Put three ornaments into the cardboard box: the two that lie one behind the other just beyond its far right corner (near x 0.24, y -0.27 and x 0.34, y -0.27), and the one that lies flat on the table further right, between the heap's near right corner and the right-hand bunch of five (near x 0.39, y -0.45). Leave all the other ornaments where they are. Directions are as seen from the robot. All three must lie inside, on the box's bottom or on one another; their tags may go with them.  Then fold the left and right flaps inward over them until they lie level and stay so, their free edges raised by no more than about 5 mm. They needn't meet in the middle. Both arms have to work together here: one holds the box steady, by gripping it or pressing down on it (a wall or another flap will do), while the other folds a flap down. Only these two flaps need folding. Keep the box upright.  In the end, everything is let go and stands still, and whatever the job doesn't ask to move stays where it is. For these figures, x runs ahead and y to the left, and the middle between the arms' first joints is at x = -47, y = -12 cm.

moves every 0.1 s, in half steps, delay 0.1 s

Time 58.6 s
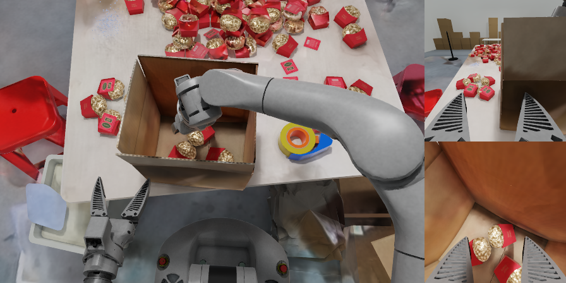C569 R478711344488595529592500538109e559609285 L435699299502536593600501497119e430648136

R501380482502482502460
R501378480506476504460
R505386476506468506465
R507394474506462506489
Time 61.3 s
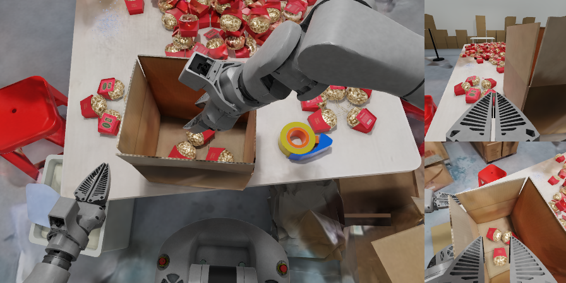C569 R483656323455587520538498593053e588591274 L421698310518537591598499481002e415660147

R533496446504478506500e568504458 L494482576500526500500
R535498444504478508500e573502450 L496480576500526502500
R531492448509478510500 L498478576502526502500
R533506446508480508500 L502476576502528502500
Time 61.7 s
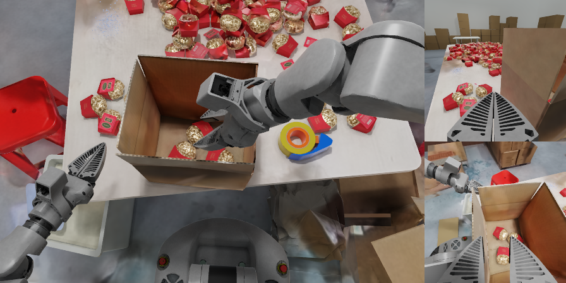C569 R489654312448584515521496598053e600594267 L420696324534538586593499463000e398667166

R531514444506482508500 L502476574500526502500
R522532461502488506500 L510468570500526502500
R513546477500494504500 L516462567498528502500
R507548482 L515464557500524502500
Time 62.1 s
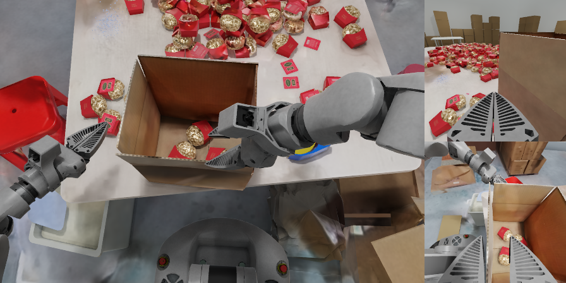C569 R493658303443581513510491599053e611600258 L421692338550539577584499446000e384665186

R505548488 L520452545500522504500
R504550496 L532442536498526504500
R502550496 L532444530498524504500
R502532498 L515464521500512504500
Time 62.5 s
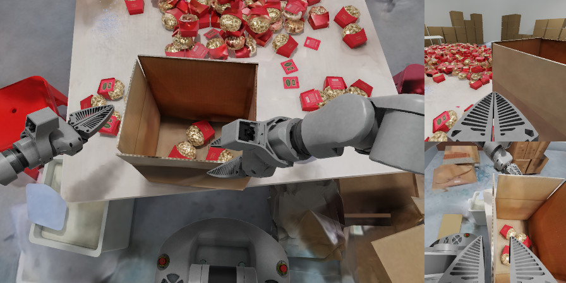C569 R494666301442581512509492599053e613605257 L427683346562541567573499432000e377657203

R502514498498500500460 L515470511500508502500
R502506500500500500460 L522472505496510500500
R502506500498500500467 L520470505498510502500
R502506500498500500491 L514474505498508502500
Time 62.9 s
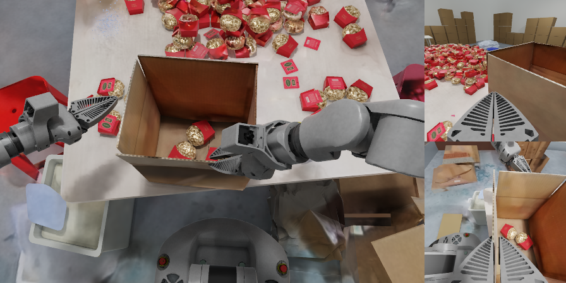C569 R494669301442580512509492599007e613607256 L431677348567542561568499427000e374652211

R502506500498500500495 L512480503498508502500
R502504500500500498495 L510484503
R502504498500502498495 L508486504500504500500
R502506498 L508490502
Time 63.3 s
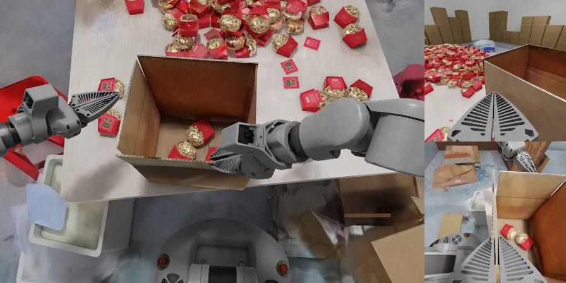C569 R494669301442580512509492599005e613607256 L434674348569544558565500424000e373648214

R504504498 L506488502500504500500
R504504500 L508492500
R504504500 L506490502500504500500
R504504500 L506492502
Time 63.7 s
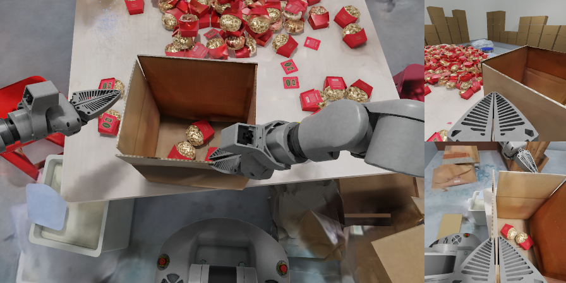C569 R493669301442580512509492599005e613607257 L435672349570544556563499422000e373647216

R506504500 L504492502
R506504500 L504496500
R504504498
R504504498
